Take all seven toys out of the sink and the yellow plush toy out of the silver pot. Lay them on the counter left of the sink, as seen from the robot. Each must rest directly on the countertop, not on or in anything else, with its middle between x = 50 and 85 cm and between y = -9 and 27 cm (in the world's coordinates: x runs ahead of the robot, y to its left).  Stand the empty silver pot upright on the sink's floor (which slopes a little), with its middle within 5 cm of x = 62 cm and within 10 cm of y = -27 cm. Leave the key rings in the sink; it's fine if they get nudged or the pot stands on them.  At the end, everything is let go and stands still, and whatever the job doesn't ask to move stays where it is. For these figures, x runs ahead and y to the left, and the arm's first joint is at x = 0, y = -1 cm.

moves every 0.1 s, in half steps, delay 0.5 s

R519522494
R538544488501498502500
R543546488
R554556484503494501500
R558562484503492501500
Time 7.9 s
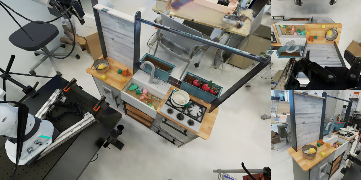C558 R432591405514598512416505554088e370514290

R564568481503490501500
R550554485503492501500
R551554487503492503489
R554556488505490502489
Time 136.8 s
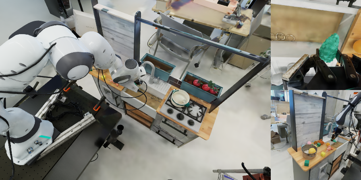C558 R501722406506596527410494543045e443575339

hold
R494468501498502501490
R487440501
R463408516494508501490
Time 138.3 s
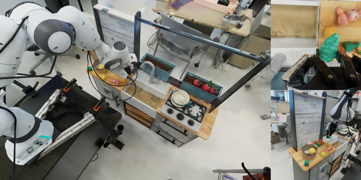C558 R484708420507598519414496551045e426562352

R457556501492516501490
R477566492492514501490
R494566492496512500490
R504558494497510499490
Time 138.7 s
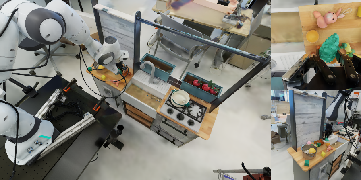C558 R471708427507599513419498558045e416562359

R506550498499508498490
R507536501501508497490
R507530501501508497490
R505526502501508497490
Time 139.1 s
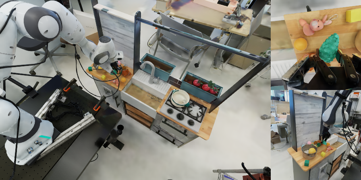C558 R462714428507599508421500562045e410565364

R504526500501508497490
R504524498501506497490
R506524498501506497490
R506526498504506498490
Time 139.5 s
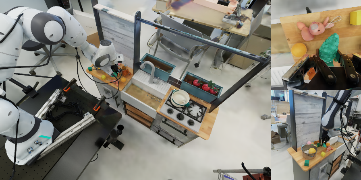C558 R462721428506600507422501563045e410570366

R506522498504506498490
R506516498504506498490
R506512498502506499490
R506508498502506499517
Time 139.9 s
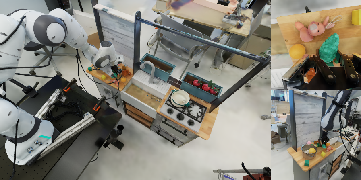C558 R462724428506600506422501563045e411573367

R506506498502506499517
R505506496502506499517
R505506496502506499510
R503506497
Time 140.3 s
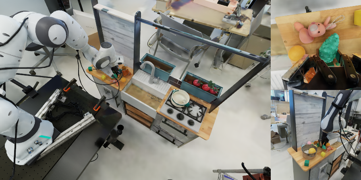C558 R462725428507600506422501563045e411574367

R501504497
hold
R496500502
R494498502
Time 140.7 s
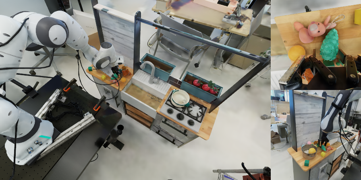C558 R462726428507600507423501564061e411575367

R496498502
hold
hold
hold
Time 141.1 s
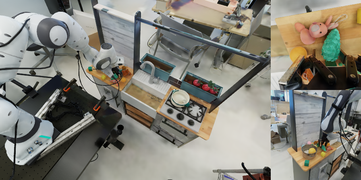C558 R463726428508599507424501565061e411575367

hold
hold
hold
R497468499
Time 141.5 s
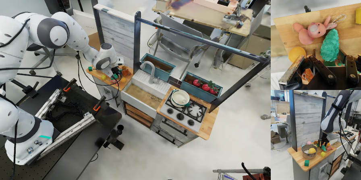C558 R463726428508599507424501565061e411574367

R493438499
R483400501497488499500
R471374499491478499500
R455372497486466502500
R450380495481456502500
R446402497480450500505
R445420498480448500505
R442446501480446500506
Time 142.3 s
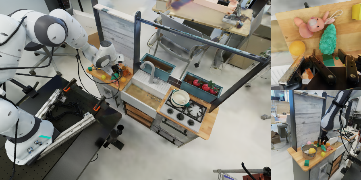C558 R463720431509599509423501563061e410571366

R440462506479446502500
R438478513479446502505
R438486522480444504500
R435490532482444503500
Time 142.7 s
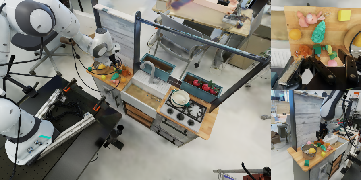C558 R456702436507600504410505544067e405559363

R434494539483444505500
R436498543483448505500
R440502543484454504500
R449508539486460504500
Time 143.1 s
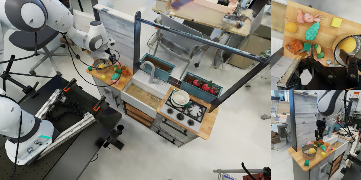C558 R447698439507600498402507519072e401556363

R466510528491472504500
R474518520493480503500
R482524514493484503500
R483526512492486501500
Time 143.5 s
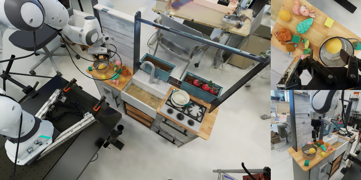C558 R438697444506600493400506497072e398556364

R483524512492488501500
R481522512494488501500
R481520512494490502500
R483518512494490502500
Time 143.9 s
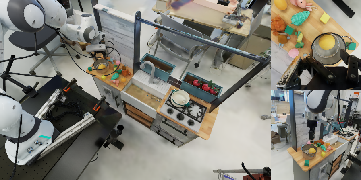C558 R432698448506599491401504484072e397559366

R485518511494490502500
R488514507494490502500
R490512507494492501500
R493508503496492500500
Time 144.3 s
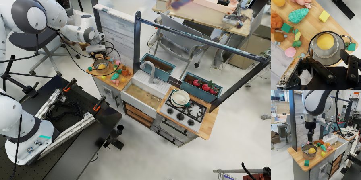C558 R430700449506599490402504482072e396561368

R494506502496494500500
R494506502496494500500
R496504502496494500500
R496504502496494500500
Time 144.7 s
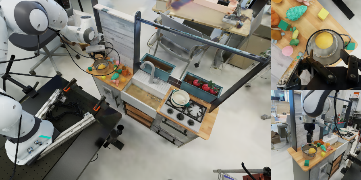C558 R428702450505599490402503480072e396563368

hold
hold
R504502498
hold
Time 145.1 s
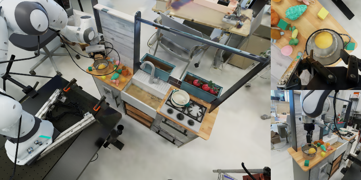C558 R428702451505599490402503479072e396564369

hold
hold
hold
hold
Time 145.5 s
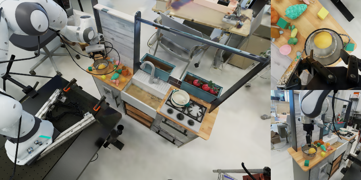C558 R427703451506599488403503477072e395565369

hold
hold
R500522496501502502505
R502548490499502503505
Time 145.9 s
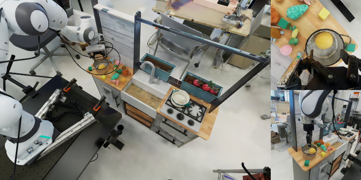C558 R428703451506599488403503477072e395565370

R505572487
R506590489
R509588496
R510578502
R508562508
R507548510
R505536511
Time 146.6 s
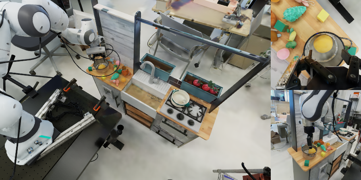C558 R428708448506599486403502477077e395568371

R505530511
R505520511
R505514511
R505508511505500502460
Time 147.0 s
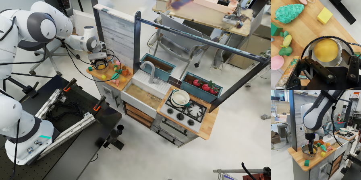C558 R428719446506599485403502477077e396575373

R505506511505500502460
R504506509503500503460
R504506509503502503460
R501508508503502503460
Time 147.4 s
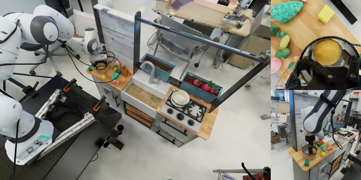C558 R428723446506599485403502477077e397578373

R498506505503500503460
R495506504503500503460
R494504502
R496502502
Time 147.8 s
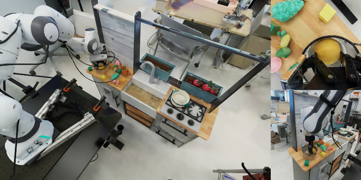C558 R429723447506599485403502477053e397579373

R496502500
R496502500
R494486501
R492468501
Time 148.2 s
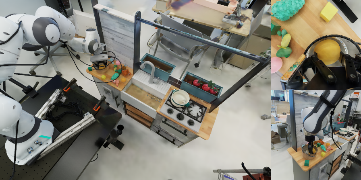C558 R429723447505599487403502477053e398579373

R490438502
R488406503
R487386499
R486376488
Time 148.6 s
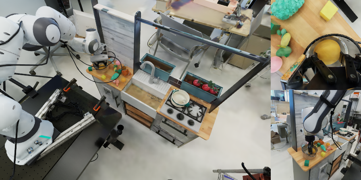C558 R429723448505599487403502477053e398579373

R486400478493500499490
R487430471491502499490
R491458465491502499490
R494474466491502499490
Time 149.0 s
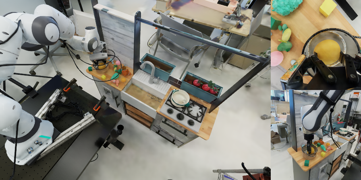C558 R428719451504599490403502477053e398577373

R495480467493502499490
R496476471493502499490
R499476477495502498490
R500478485
